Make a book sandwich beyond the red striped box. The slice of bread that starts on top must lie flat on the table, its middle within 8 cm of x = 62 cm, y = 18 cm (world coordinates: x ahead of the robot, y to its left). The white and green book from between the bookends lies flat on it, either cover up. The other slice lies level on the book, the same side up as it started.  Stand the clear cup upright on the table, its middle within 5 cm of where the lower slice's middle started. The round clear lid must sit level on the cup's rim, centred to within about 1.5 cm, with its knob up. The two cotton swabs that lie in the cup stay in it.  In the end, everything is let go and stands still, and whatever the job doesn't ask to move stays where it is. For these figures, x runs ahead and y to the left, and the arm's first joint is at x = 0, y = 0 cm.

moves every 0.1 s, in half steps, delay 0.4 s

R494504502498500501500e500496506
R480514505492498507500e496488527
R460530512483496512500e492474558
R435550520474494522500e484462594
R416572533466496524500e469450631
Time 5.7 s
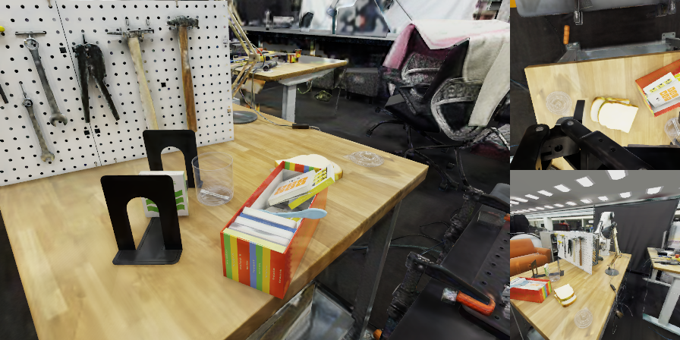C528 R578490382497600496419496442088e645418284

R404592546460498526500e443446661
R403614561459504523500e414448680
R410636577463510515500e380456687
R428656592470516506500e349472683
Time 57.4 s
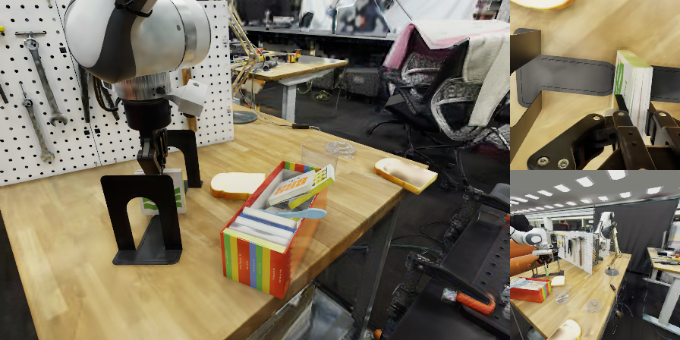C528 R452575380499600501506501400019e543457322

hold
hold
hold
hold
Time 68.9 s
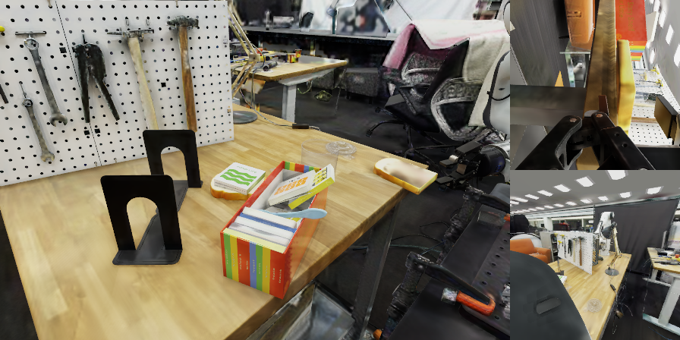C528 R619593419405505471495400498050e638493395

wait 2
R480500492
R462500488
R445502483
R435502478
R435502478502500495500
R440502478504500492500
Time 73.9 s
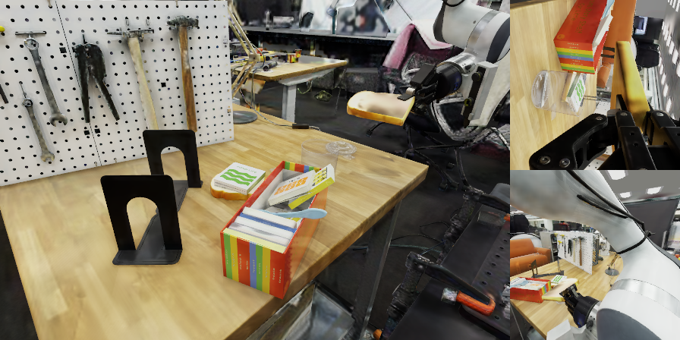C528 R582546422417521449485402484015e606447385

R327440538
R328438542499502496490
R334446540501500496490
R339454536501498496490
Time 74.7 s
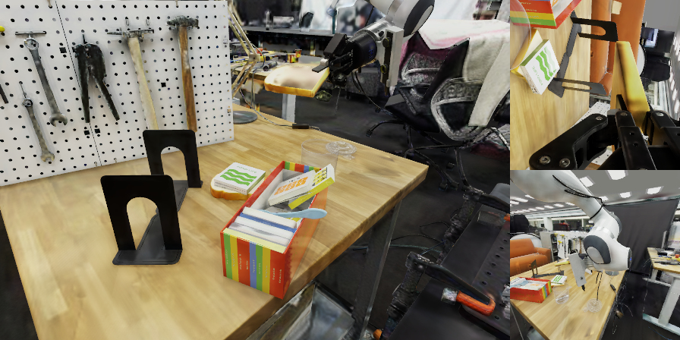C528 R532532430422528444481404479015e590440375

R430608444508472480490
R444628430511466477490
R456634428514466478490
R464632432515468482490
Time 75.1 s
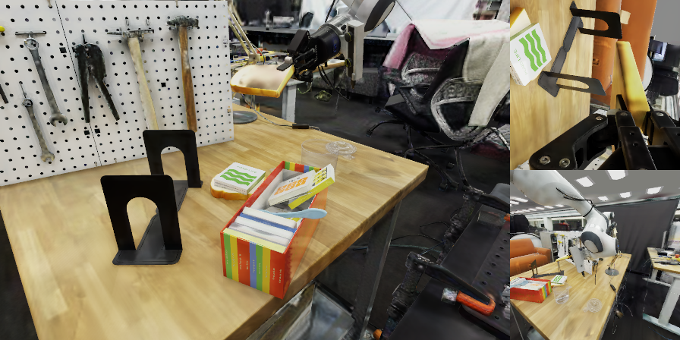C528 R513534429428534439479406474015e583444374

R475616458511478488490
R485600482506488494490e469564509
R494572502502494499490
R500552513
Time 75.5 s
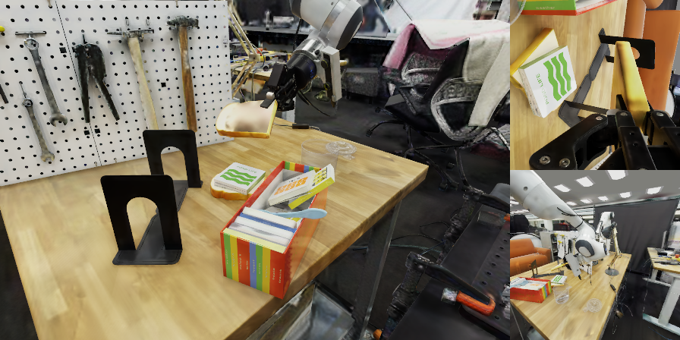C528 R505553417444545430473410465015e574452374

R499526515
R494506515
R492492513499504504490
R492488513499504504490
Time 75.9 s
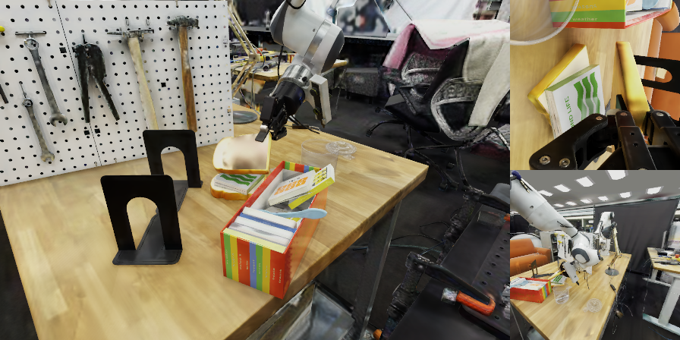C528 R503569411453550427472413459015e568460373

R493488511499504504490
R492490509499504504490
R493492504
R496494499
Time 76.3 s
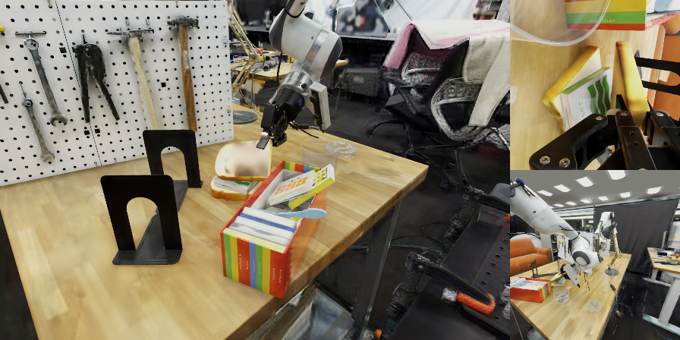C528 R503572412454550427472414458015e568463374

R495496498
R496498495
R496498495
R499498496
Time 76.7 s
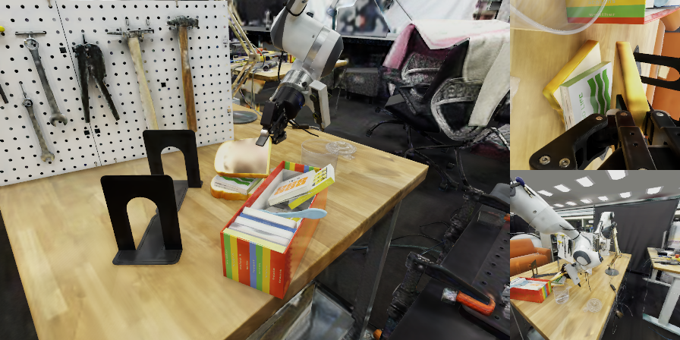C528 R503572414452550428472413458015e568463375

hold
hold
hold
hold
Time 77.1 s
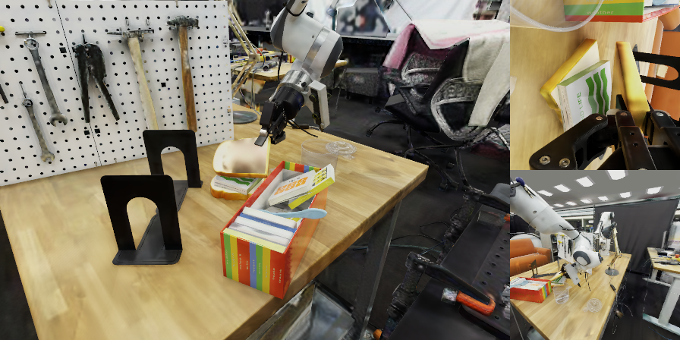C528 R502571413451549428473413459015e568463375

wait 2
R502500499500500500514
R502502499500500500513
R502502499500500500540
R502504499500500500531
R502506499500500500540
R502506499500500500540
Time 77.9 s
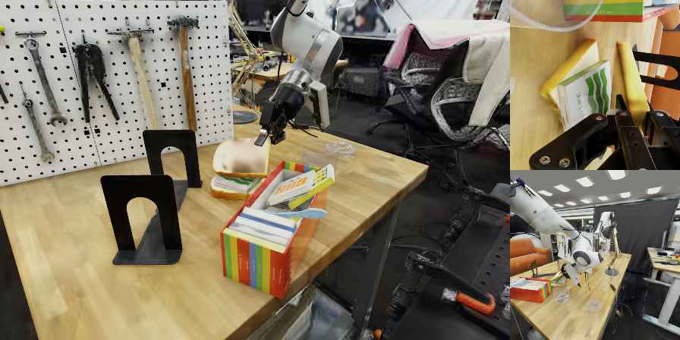C528 R502571413451549428473413459019e568463375

R511504513500500500530
R520500527500500500521
R528490537500500500512
R529482543
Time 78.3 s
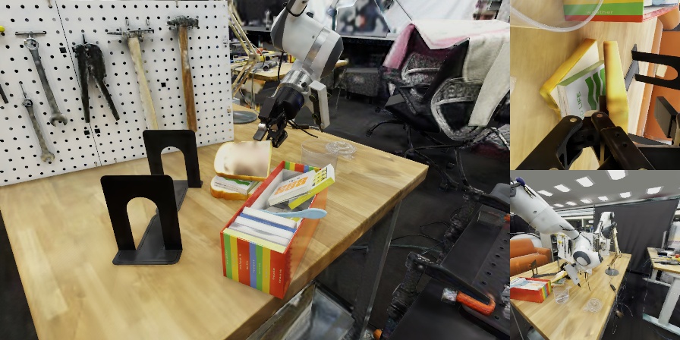C528 R502571414451549428473413459054e568463375

R531450536501496497500
R533424529504494492500
R567434542521494480496
R599452559536494469500
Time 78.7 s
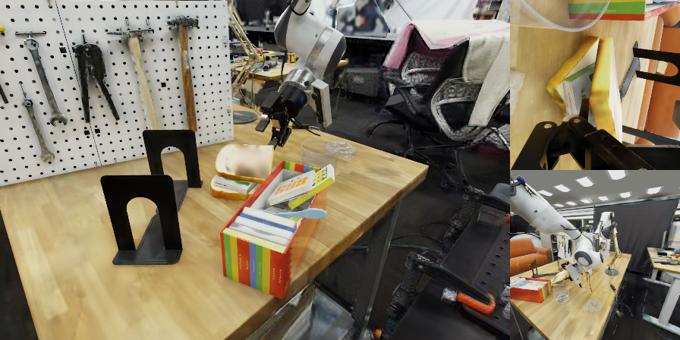C528 R504570417449549429473413459080e570463376

R634480575549498458486
R651502583560500452490
R658514585565498450472
R661518582567498449481
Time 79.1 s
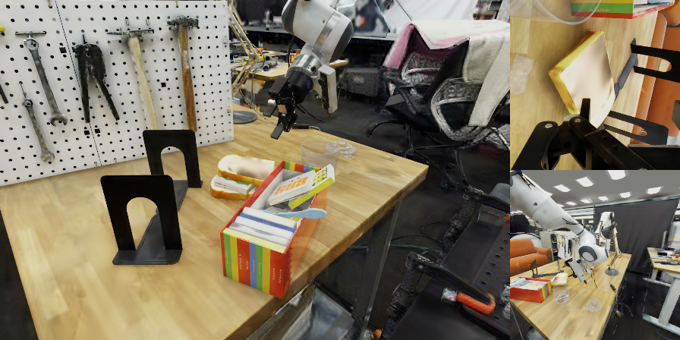C528 R510563425451554431472416454077e572459376

R661518582568496451478
R662516584568496451488
R651512577563496455500
R639508573558496459500
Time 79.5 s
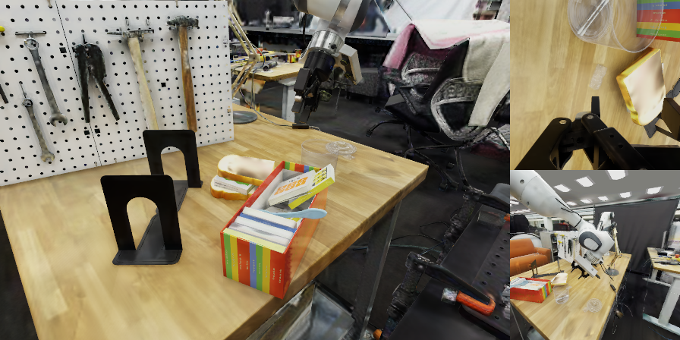C528 R532563441466581452455441433058e572449370

R605500553544494468500
R576494537533494474500
R544490523521494482500
R524486513513494489500
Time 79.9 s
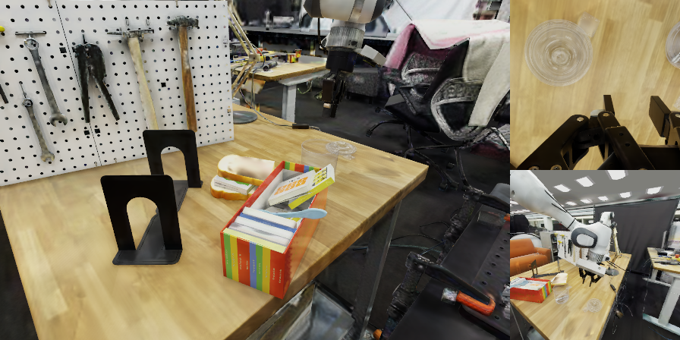C528 R555567456486598482445478419041e569444363

R511486509508496493500
R508484510506496494500
R506484511506496494500
R505484509506496494500
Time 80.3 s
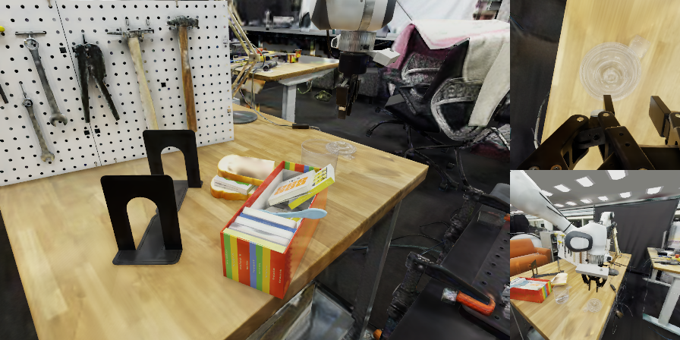C528 R566569461497600497444496417041e566443360

R502486506505496496500
R501492502
R502496499
hold
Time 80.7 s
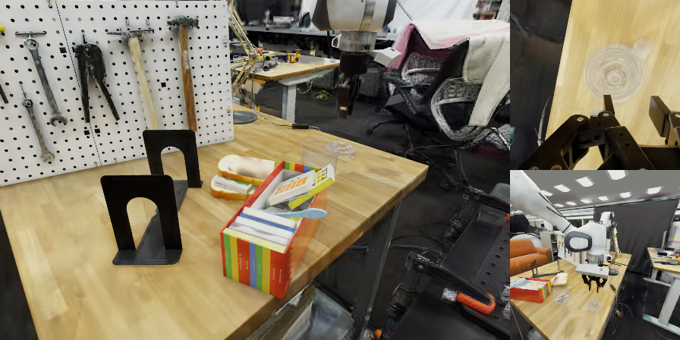C528 R567568461498600499445498417041e566443359

hold
hold
hold
hold
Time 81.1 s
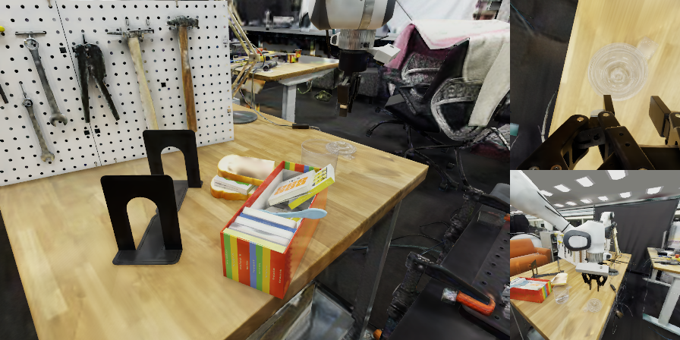C528 R567567462500600500446501416041e565443358

hold
R498512501
R498528501
R497562503
R496596508
R496614514
R500620519
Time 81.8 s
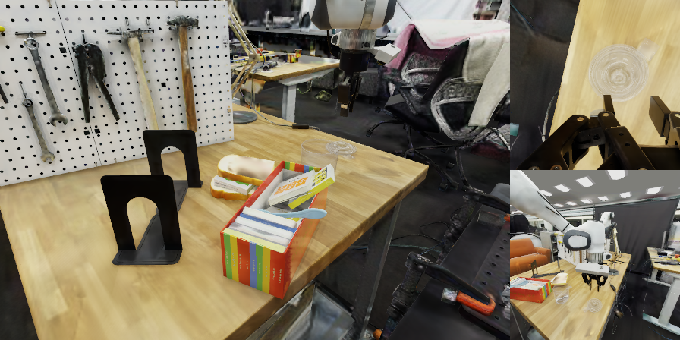C528 R567567462500600500446501416041e565443358

R498608524
R495594527
R492576526
R491564524
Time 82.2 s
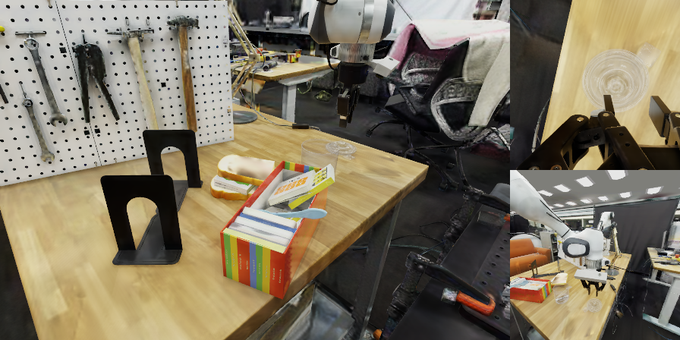C528 R567577460500600500446500416041e565447360

R493548522501502502491
R493536517501502504491
R493530515501502504487
R494526513501502504494
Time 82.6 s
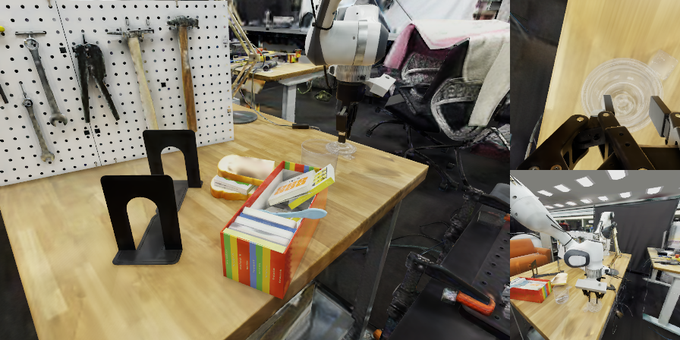C528 R568588460501600500446500416041e563454364

R495526510501502504489
R494526508501502504494
R494526508499502504475
R496526508499502504476
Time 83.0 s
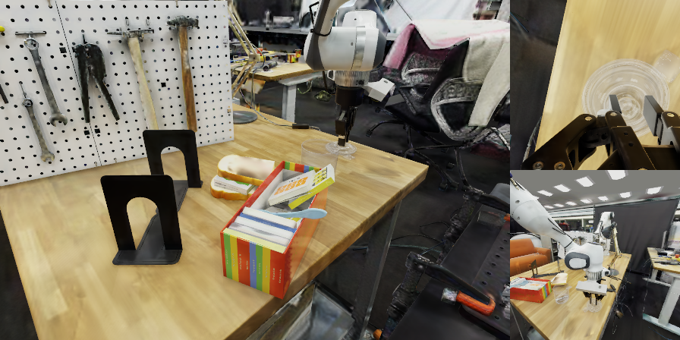C528 R568590461502600500447501415027e562456365

R496526508499502504476
R496526508
R496526508
R496526508
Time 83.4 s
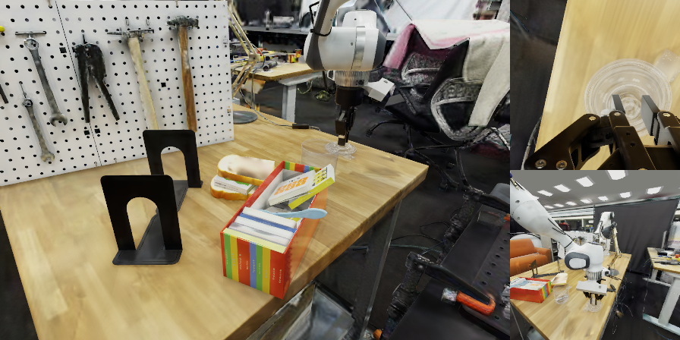C528 R568590461502600500447501415024e562456365

R496526508
R496526508
R496526506
R496518506
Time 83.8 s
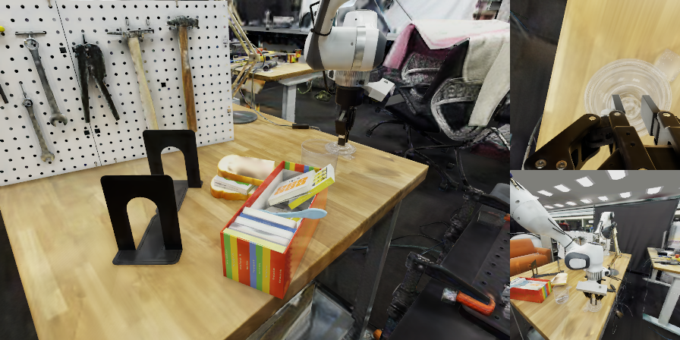C528 R568590461501600500446501416024e562456365

R496512506
R496512506
R496512506
R496512506
R496512506
R496512506
R496512506
R497512503
R498512501
R499512498
R499512498
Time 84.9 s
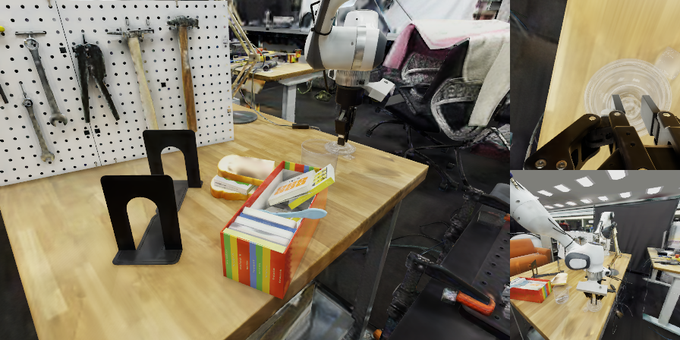C528 R568590462500600501446501416024e563456365

R499512498
R497516499497500499514
R496520499497500499510
R496522499497500499510
R498518501
